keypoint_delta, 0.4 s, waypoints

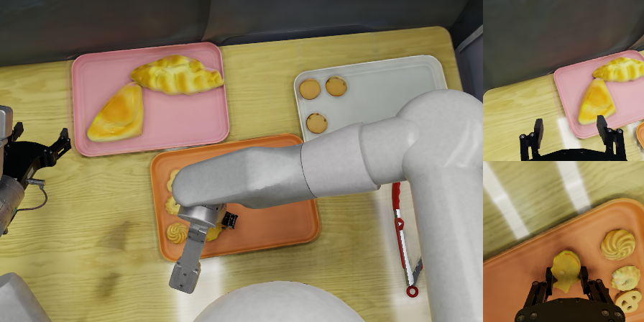R -53 1122 182, 1 100 0, -96 1 28, 36. L -335 957 301, 12 58 81, 99 -1 -14, 71. Camera 1140, 0 97 26, 100 0 0

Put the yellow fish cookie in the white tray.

R510468508483500505517499496
